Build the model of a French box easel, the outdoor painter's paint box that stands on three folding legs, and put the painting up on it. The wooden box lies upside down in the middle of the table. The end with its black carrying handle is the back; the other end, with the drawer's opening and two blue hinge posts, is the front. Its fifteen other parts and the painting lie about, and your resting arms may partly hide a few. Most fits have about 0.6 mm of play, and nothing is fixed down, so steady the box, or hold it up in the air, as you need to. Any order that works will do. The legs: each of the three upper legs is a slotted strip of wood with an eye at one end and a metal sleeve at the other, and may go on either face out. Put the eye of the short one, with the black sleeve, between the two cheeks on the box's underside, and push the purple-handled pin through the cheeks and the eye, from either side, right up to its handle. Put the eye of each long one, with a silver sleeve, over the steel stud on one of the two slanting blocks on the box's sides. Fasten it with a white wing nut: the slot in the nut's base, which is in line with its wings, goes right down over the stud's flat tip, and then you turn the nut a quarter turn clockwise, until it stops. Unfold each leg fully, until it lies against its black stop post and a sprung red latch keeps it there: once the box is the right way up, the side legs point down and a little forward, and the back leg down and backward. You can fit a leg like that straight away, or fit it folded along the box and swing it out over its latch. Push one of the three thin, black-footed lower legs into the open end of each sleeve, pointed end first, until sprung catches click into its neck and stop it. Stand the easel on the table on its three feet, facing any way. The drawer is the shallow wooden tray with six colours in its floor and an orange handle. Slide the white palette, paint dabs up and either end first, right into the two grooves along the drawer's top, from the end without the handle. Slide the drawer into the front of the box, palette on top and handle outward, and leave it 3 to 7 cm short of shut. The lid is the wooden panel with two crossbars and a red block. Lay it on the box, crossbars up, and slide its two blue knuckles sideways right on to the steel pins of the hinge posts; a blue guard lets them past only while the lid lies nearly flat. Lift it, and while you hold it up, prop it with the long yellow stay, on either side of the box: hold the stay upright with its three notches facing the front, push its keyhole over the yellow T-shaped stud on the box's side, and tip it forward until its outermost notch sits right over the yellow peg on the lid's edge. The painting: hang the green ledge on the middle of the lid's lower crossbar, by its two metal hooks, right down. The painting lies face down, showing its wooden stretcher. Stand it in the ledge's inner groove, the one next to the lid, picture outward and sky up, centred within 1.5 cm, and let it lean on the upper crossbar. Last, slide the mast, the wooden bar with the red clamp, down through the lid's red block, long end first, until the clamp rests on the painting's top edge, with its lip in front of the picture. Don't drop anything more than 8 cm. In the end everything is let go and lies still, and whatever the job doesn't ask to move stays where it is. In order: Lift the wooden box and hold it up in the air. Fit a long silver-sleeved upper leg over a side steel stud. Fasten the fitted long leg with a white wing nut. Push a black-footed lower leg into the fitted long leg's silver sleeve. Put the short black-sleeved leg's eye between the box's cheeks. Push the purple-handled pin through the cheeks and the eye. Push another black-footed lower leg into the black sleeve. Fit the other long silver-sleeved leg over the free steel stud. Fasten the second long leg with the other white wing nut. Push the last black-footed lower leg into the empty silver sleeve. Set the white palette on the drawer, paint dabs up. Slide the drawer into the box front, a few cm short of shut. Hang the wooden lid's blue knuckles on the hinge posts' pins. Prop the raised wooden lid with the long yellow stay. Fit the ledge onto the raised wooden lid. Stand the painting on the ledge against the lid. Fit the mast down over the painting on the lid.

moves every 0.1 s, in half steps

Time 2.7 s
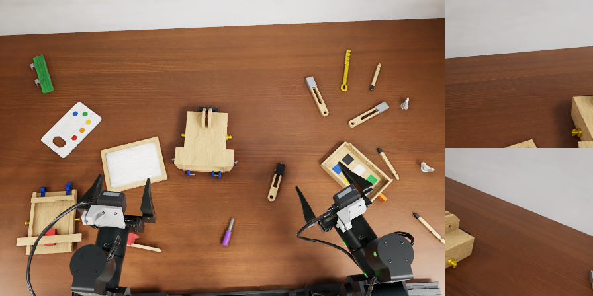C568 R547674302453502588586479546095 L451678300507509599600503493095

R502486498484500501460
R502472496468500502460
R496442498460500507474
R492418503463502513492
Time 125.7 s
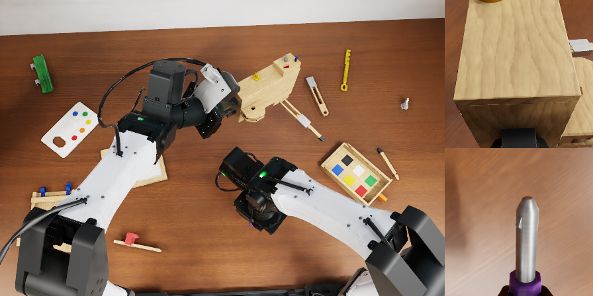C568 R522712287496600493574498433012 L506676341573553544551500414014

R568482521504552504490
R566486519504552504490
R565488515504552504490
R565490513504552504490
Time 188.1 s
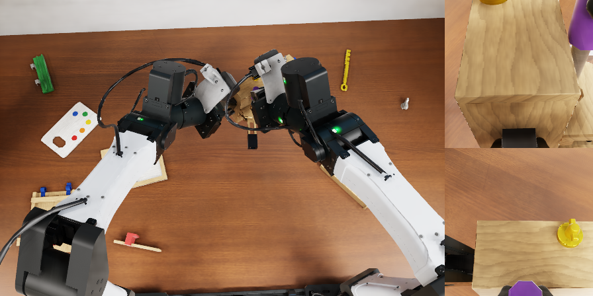C568 R516664342458563565586504552012 L505676341572554544552501415014

R499520490494500496490 L504496498
R502504498 L502496500
hold
hold
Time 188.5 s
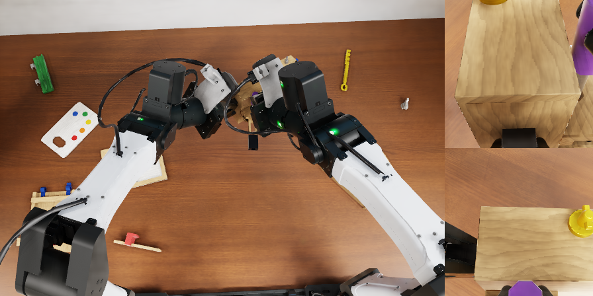C568 R516666341458564564585504552012 L506676341573553543551500414014

hold
R500506500
R500512500
R500516500
R500516502
R500514502
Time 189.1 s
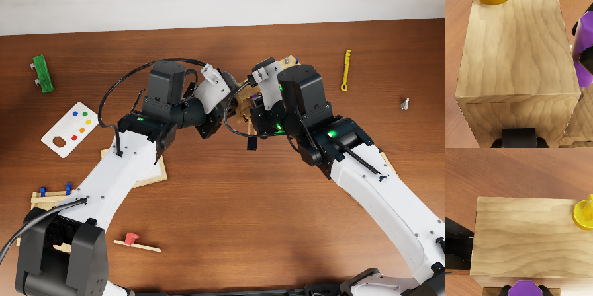C568 R516668341459565564586504552012 L506676341573553543551500414014

R498516502
R500516502
R500520502
R500520502
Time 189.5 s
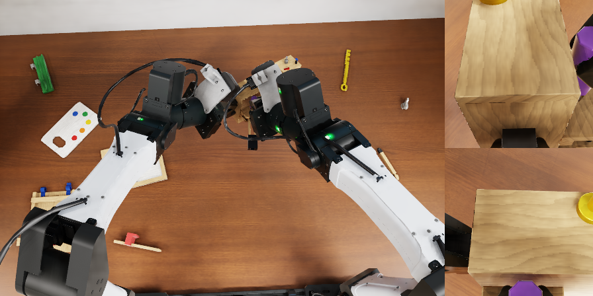C568 R516670341458564565585504552012 L506676341572553544551500414014

R502524500
R502522500
R504520498 L504496498
R504518498 L504496498
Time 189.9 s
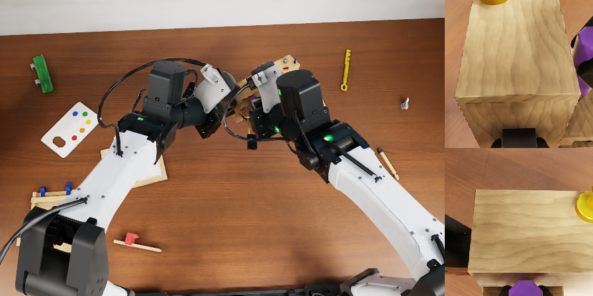C568 R516670341458563565586504551012 L505676341572554544552501415014

R504518498 L504496498
R504518498 L504496498
R504518498 L504496498
R504518498 L504496498
R504516498 L502494498
R504516498 L502494498
